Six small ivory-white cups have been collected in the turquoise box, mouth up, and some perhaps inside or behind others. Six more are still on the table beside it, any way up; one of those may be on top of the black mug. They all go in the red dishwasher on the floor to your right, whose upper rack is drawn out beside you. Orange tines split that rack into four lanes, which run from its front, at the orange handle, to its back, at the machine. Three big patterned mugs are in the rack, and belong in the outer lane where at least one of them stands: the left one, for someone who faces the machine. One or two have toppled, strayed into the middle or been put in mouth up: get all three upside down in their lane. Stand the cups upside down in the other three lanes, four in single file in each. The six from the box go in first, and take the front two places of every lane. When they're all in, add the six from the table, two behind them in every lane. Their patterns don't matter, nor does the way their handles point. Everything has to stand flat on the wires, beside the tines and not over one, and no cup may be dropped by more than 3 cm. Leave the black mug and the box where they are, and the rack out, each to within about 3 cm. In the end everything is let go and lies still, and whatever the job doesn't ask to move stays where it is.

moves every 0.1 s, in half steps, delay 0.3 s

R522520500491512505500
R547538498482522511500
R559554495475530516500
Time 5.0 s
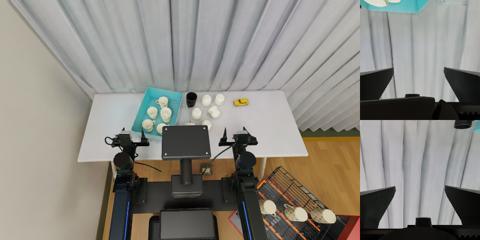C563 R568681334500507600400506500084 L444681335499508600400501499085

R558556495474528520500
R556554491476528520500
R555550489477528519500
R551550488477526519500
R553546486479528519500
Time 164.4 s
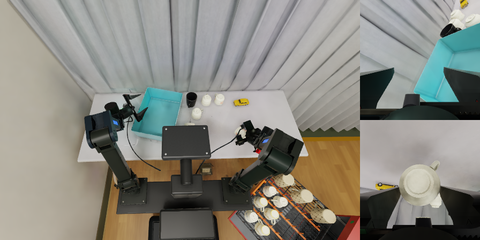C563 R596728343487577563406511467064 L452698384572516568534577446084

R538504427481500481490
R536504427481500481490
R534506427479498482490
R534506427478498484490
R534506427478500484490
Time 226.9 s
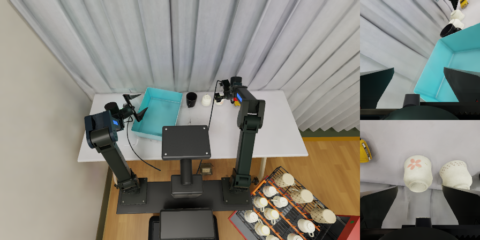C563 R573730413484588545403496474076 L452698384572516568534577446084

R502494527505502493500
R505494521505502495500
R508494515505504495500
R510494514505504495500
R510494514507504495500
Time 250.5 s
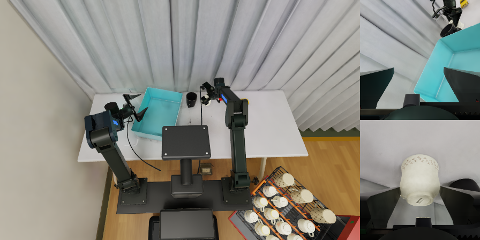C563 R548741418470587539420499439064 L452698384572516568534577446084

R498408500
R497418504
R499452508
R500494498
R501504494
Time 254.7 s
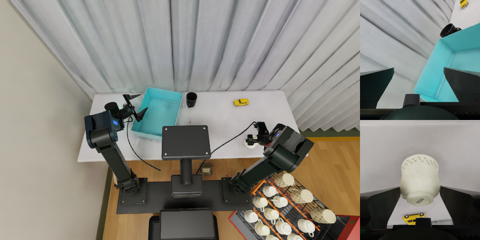C563 R611730333491592539400490500064 L452698384572516568534577446084

R542504444505514497490
R541504446503514496490
R539506446503514496490
R536510443502514498490
R534512441504514499490
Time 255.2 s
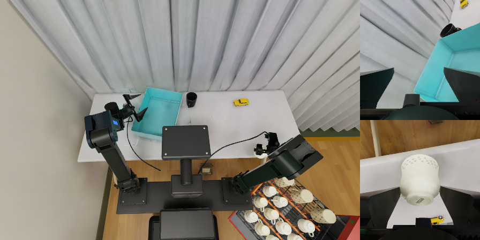C563 R623732319499592540401492515064 L452698384572516568534577446084

R534512443504514499490
R534514443504516499490
R531514444504516499490
R533512445505514497490
R536512443505514497490
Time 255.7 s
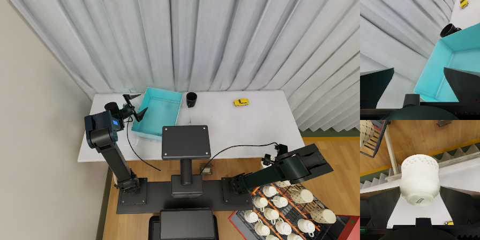C563 R632736303506592540405493530064 L452698384572516568534577446084

R538514443505516497490
R539514446505516495490
R539514446505516495490
R539514448505516495490
R541514446505514495490
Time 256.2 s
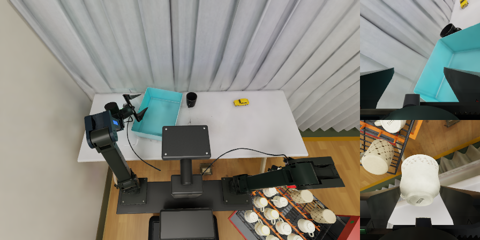C563 R640741288513591539411494545064 L452698384572516568534577446084

R543514446505514495490
R543514448505516495490
R541514448505516495490
R543516448505516497490
R543516448505516495490
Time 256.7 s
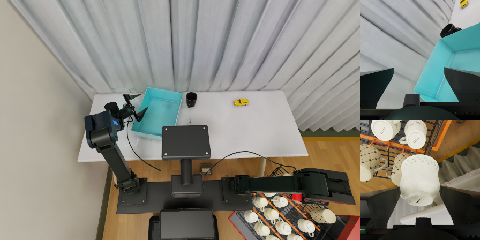C563 R650746273522590537419496558064 L452698384572516568534577446084

R543516448505516495490
R541518448505516495490
R541518448505516495490
R541520448505516495490
R541524448505516495490
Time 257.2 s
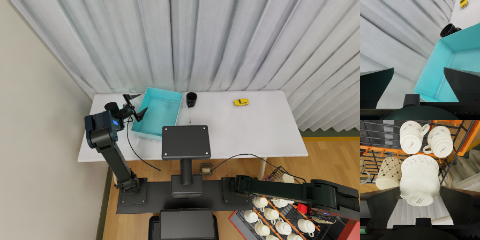C563 R660751259529589534428498569064 L452698384572516568534577446084

R541524450503516494490
R536530453503514494490
R536538453503514494490
R531540456505514497490
R520550475505508497490
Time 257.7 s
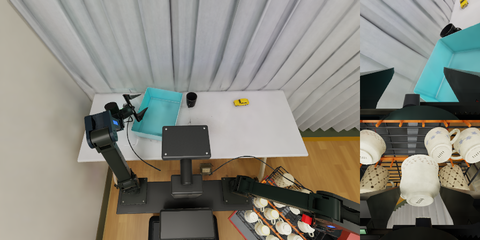C563 R669759246536588530437500578064 L452698384572516568534577446084

R511552492
R504540503
R506530503
R508526499
R506524503
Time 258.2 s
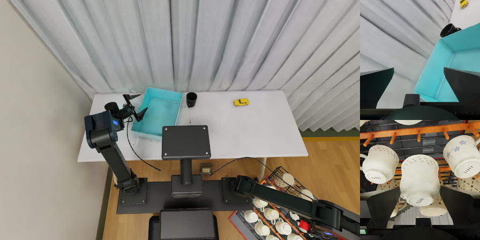C563 R672772240538588528442499582064 L452698384572516568534577446084

R503520505
R506514503
R504512503
R503512505
R503512505
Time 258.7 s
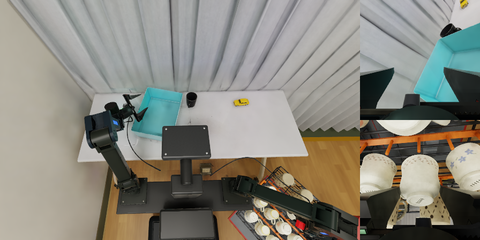C563 R673778239539588528443500582064 L452698384572516568534577446084

R503510505
R503506505
R503502505
R504498503
R504496503
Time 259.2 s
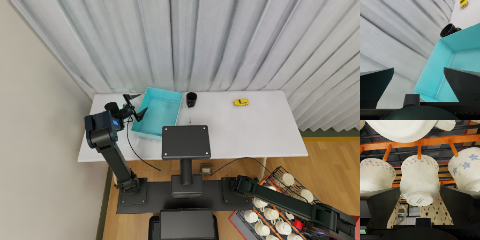C563 R673782239539588528443500582064 L452698384572516568534577446084

R501496504
R501496504
R501496504
R499498504
hold
